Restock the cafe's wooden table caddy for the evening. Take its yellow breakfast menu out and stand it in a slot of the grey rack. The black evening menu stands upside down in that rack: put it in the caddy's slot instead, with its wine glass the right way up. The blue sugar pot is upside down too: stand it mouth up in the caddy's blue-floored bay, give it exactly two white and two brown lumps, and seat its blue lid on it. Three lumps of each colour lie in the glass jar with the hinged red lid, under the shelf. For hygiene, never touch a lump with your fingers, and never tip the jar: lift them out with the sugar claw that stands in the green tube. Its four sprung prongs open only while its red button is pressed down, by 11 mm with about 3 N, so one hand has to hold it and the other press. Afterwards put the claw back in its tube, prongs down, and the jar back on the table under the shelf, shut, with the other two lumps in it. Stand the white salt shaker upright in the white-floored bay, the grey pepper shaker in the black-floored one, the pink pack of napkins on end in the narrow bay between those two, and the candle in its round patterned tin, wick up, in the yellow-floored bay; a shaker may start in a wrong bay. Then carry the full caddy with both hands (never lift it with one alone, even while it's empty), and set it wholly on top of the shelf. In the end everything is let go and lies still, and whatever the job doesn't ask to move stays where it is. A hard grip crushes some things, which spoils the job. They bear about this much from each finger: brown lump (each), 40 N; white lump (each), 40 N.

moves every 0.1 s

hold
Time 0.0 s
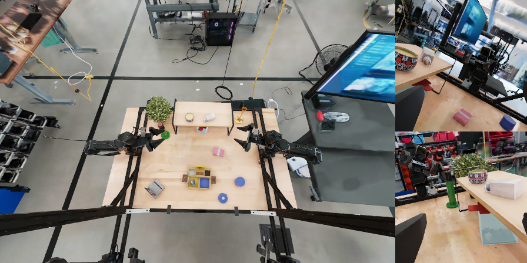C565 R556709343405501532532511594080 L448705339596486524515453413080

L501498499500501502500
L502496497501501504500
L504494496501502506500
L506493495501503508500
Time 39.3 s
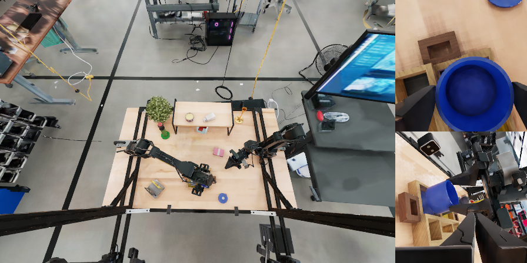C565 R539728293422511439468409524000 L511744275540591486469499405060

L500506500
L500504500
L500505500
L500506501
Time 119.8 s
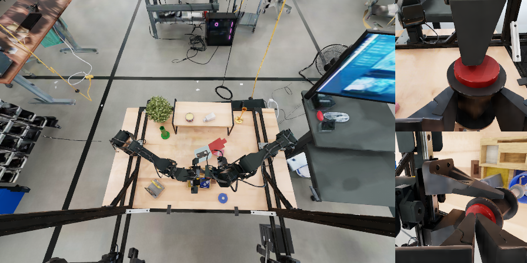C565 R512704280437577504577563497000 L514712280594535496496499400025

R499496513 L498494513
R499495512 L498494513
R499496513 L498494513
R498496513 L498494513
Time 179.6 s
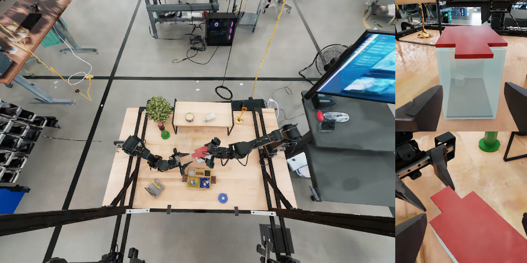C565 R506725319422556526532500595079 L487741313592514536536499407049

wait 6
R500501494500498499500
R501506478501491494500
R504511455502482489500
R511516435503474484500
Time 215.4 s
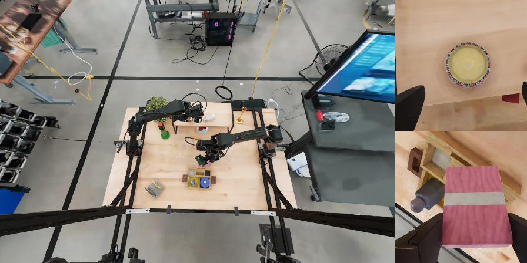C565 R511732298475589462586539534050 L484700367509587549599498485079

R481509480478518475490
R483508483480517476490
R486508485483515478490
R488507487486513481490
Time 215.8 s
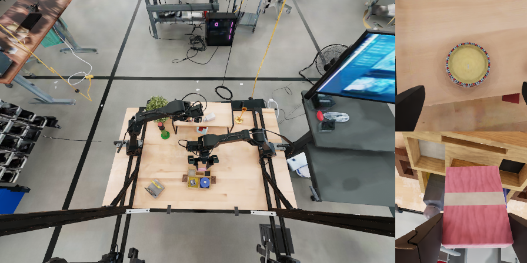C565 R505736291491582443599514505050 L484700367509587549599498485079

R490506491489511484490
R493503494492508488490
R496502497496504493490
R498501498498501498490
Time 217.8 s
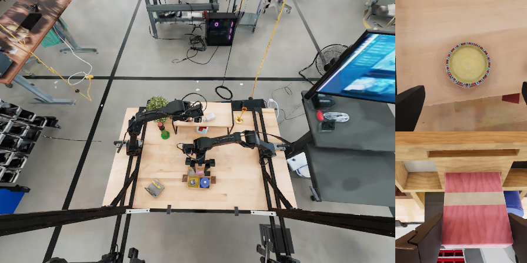C565 R502744288497578437600499494050 L484700367509587549599498485079

R500506500
R500505500
R500505500
R500503500
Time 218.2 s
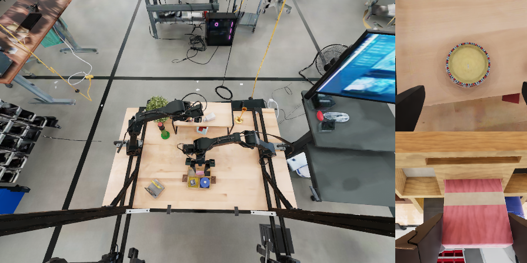C565 R502745288497578437600499494050 L484700367509587549599498485079

R500504500
R500505500
R500505500
R500504500
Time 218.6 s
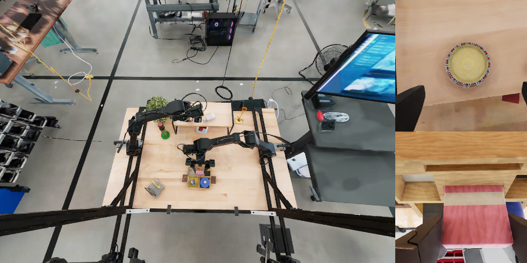C565 R502747288497578437600499494050 L484700367509587549599498485079

hold
hold
hold
hold
R500500500500500500516
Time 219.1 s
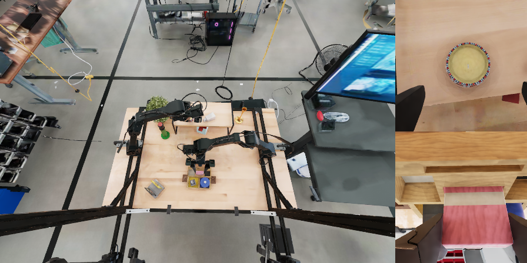C565 R502747288497578437600499494050 L484700367509587549599498485079

R500500500500500500516
R500500500500500500512
hold
hold
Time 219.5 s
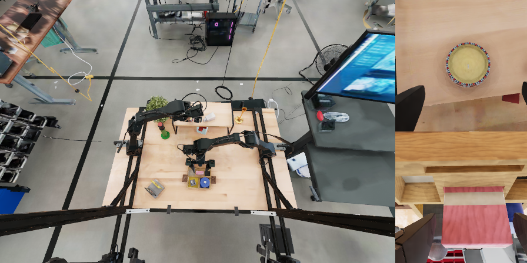C565 R502747288497578437600499494064 L484700367509587549599498485079

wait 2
R500495501
R500491503
R500484506
R500481507
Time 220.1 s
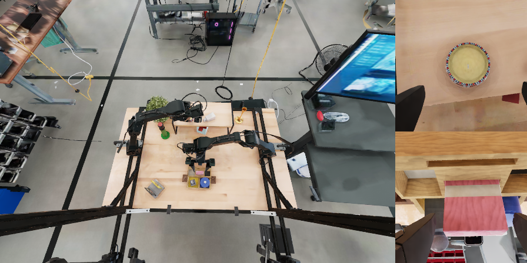C565 R502745289497578437600498494064 L484700367509587549599498485079

R500478508500500500485
R501476510500500500485
R501480510500500501490
R501484510
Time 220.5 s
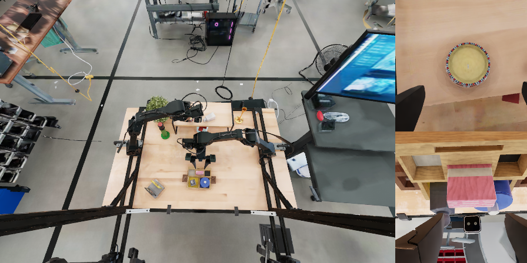C565 R503736293497578437600498494050 L484700367509587549599498485079

R500492505
R500496502
hold
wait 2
R499499499500499501500
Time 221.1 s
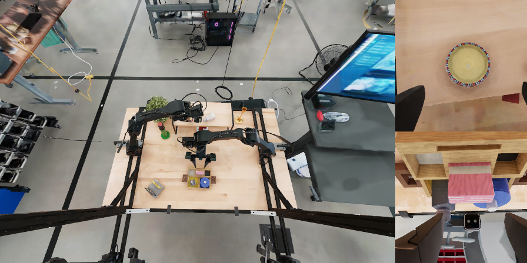C565 R503734294497578437600499494050 L484700367509587549599498485079

R499500498502496503500
R499502497504492506500
R499502495506489509500
R499503494507486512500
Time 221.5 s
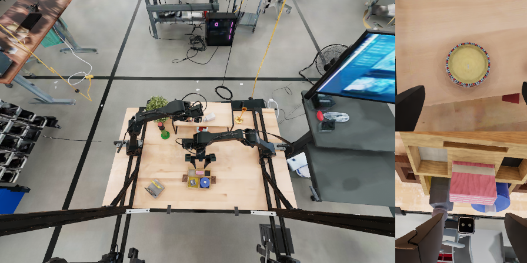C565 R502735293497581441600508506050 L484700367509587549599498485079

R498502493509482514500
R498502492511479516500
R497502491512477517500
R496501490513475519500
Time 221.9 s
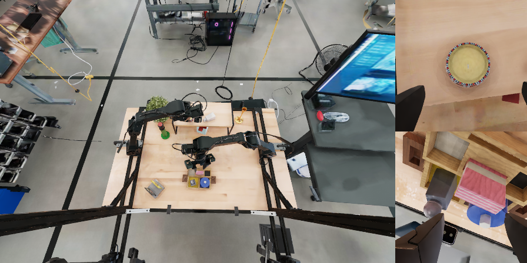C565 R501736290494587452589526537050 L484700367509587549599498485079

R495499490513473519500
R495499490514472519500
R495497489515471519500
R495498490516470518500
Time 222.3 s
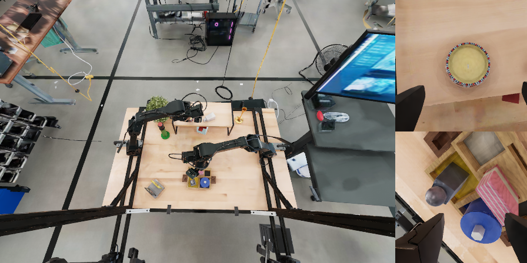C565 R500736286489592464564535569050 L484700367509587549599498485079

R494495490516470518500
R494494490515471517500
R495495489515472515500
R495493490515474514500
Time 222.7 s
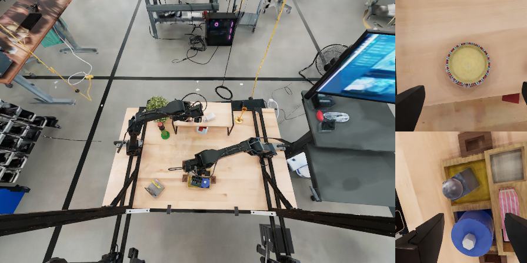C565 R497733282479595478517526595050 L484700367509587549599498485079

R495492490515475513500
R495492491514477512500
R496492491513480510500
R497493492511483508500
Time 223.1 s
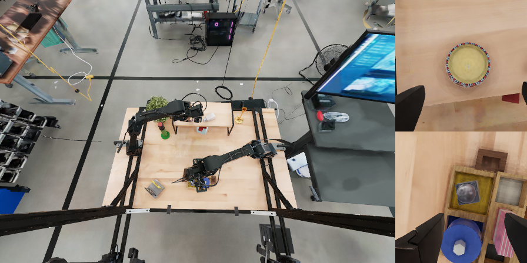C565 R495730278470595487484508598050 L484700367509587549599498485079

R498494494509486507500
R498496496506490505500
R499497498504495503500
R500499499
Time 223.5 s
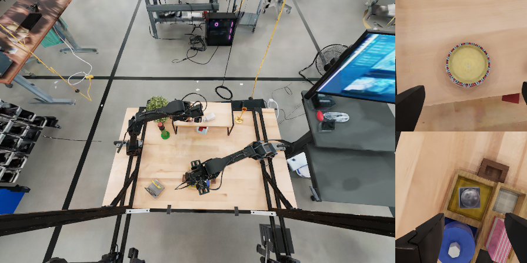C565 R495729277466594490472500596050 L484700367509587549599498485079

hold
hold
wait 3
R499506500
R498513500
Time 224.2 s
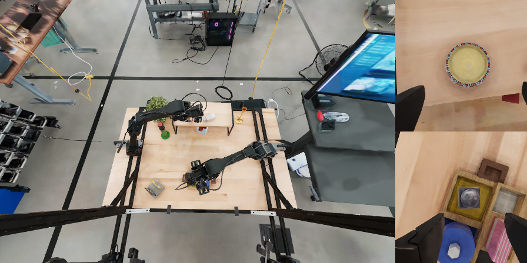C565 R494730276466593490472500596050 L484700367509587549599498485079

R497521499
R497526499
R494529499
R491530497
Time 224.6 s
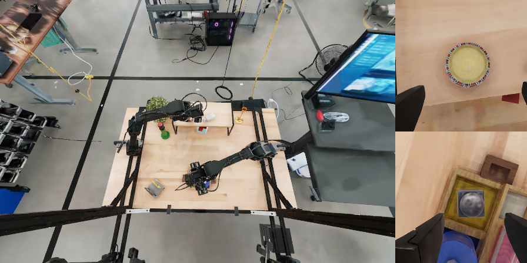C565 R493740276466593490472500596050 L484700367509587549599498485079

R491525496
R493521497
R495514499
R496510499
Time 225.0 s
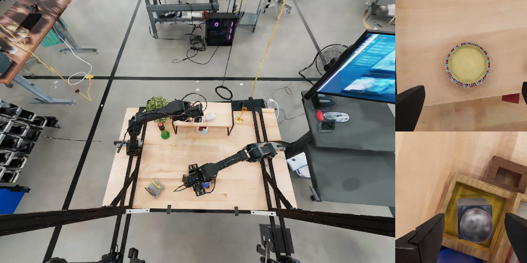C565 R490748275466593490472499596050 L484700367509587549599498485079

R499506500500499499470
R500502500500499500470
R500500499500500500481
R500501500500500500492
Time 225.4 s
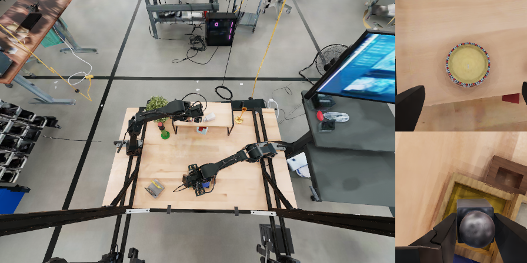C565 R490748275466594490471499596028 L484700367509587549599498485079

R500500499500500500492
R500501500500500500492
R500495500
R501491500
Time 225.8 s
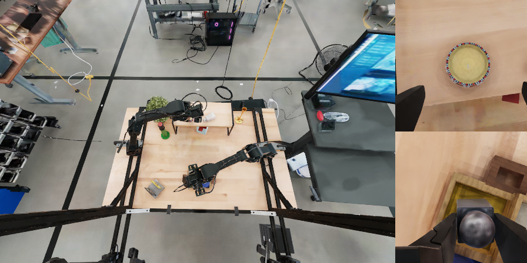C565 R490748275466594491471499596028 L484700367509587549599498485079

R499483500
R499481500
R500480499
R500483500
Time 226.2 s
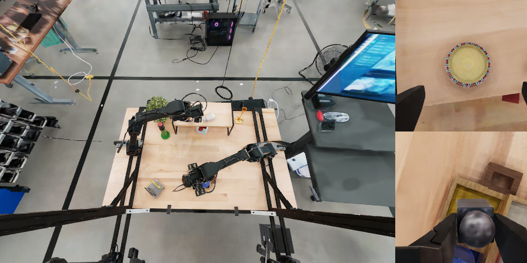C565 R490741275466594491471499596028 L484700367509587549599498485079

R500490500
R499496500
hold
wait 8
R503495495497499500490
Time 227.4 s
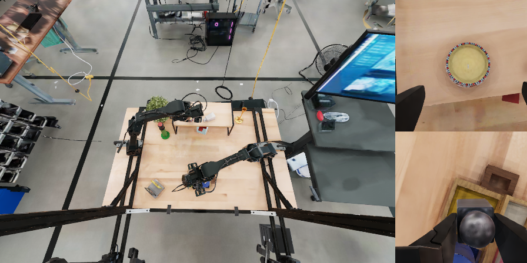C565 R490739275466593490471499596028 L484700367509587549599498485079

R505491492495500500490
R508486489493500501490
R509485488492500501490
R510485490493500501490
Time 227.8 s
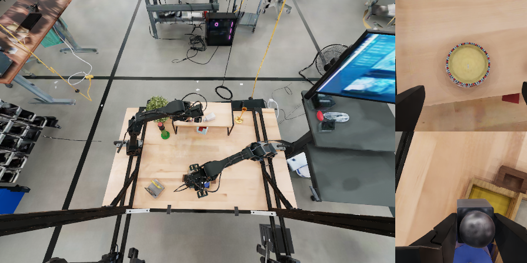C565 R493734271465592481471508595028 L484700367509587549599498485079

R510485491494500501490
R511486494494501501490
R512488496495502500490
R513489499496503499490
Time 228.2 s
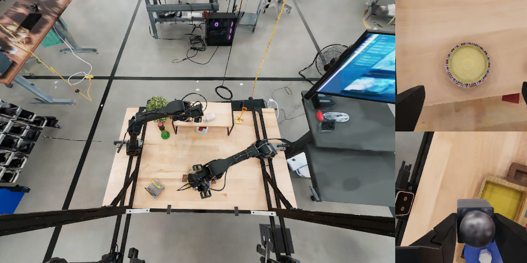C565 R497729269464590476473515595028 L484700367509587549599498485079

R514489501497503499490
R515491504498504499490
R515492506499505499490
R514495509500505499490
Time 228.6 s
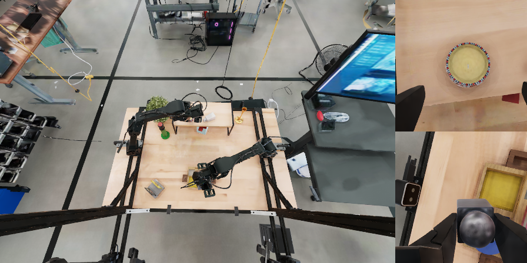C565 R502726270464590475478518596028 L484700367509587549599498485079

R513496511501505499490
R513498513502506499490
R513498514503506499490
R513500515504507498490
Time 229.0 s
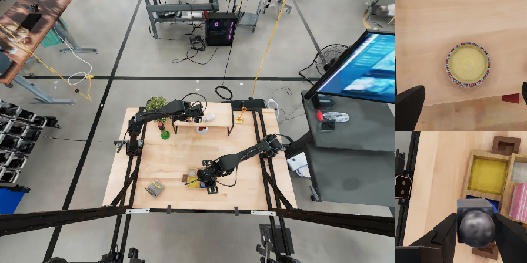C565 R508724275463591481486515598028 L484700367509587549599498485079

R512501515504506498490
R511501515504506499490
R511501515504506499490
R510502515504506499490
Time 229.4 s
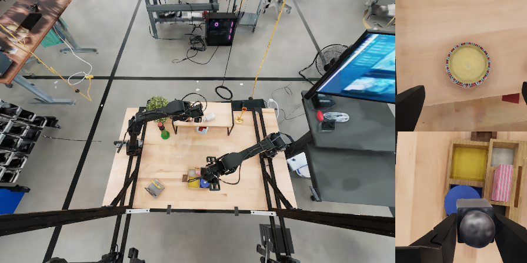C565 R512725281464593489494509599028 L484700367509587549599498485079

R510502516504506499490
R509505515504506499490
R508507515505505499490
R505510512504504499490
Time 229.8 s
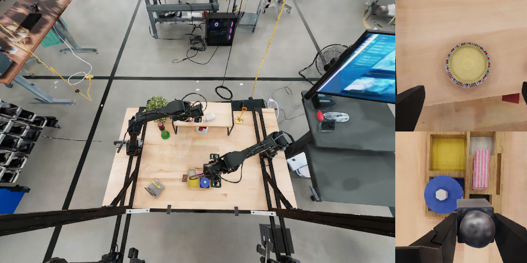C565 R515727286464593497501504600028 L484700367509587549599498485079

R503512510503504500490
R500515508502503500490
R498516506
R498509503
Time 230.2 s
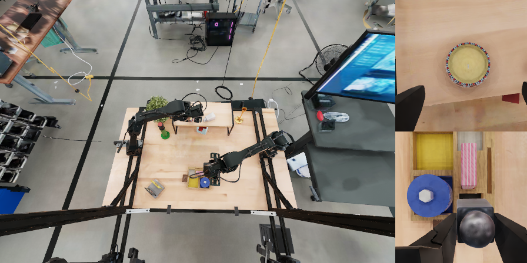C565 R516732290464593501505501600028 L484700367509587549599498485079

R498509501
R497508500
R497510501
R498509501501501499490
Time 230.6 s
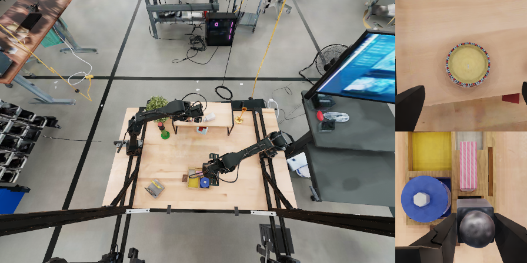C565 R515735290464593501505501600028 L484700367509587549599498485079

R499504500
R499503501
R499503500
R499505500
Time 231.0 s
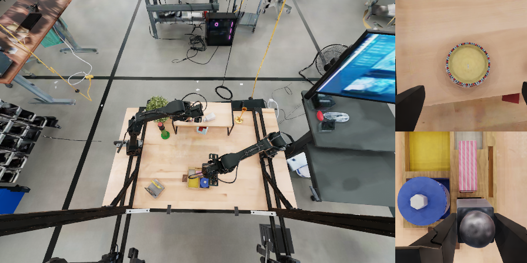C565 R514737290465594502506500600028 L484700367509587549599498485079

R499505501
R499505501
R499503501
R500502501
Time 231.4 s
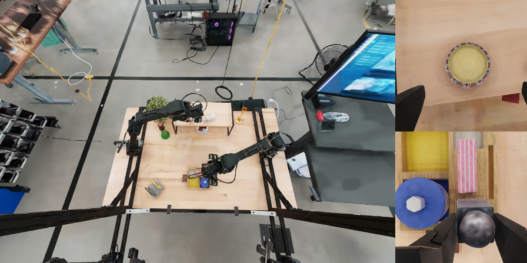C565 R514739290465594502506500600028 L484700367509587549599498485079

hold
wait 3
R501504499499500499490
R501508499
R500509500
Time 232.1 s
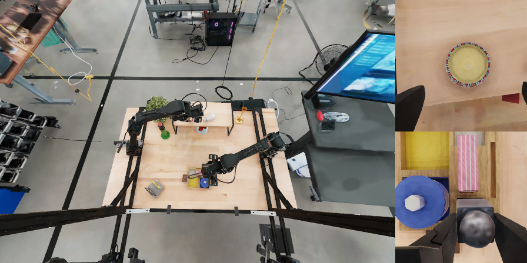C565 R514740290466594501506501600028 L484700367509587549599498485079

R500508500
R500508501
R500508500
R500508500
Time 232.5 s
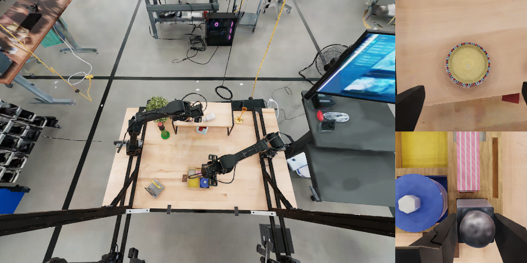C565 R514744290466594501506501600028 L484700367509587549599498485079

R500508500
R500506500
R500505500
R500505499
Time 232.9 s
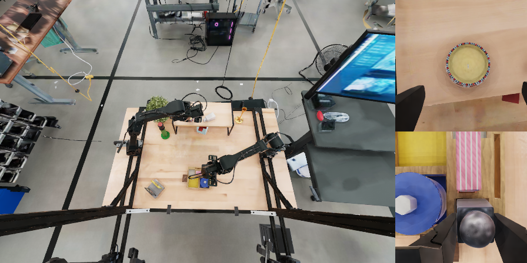C565 R514746290466594501506501600028 L484700367509587549599498485079

R500506500
R500506500
R500506501
R500506500
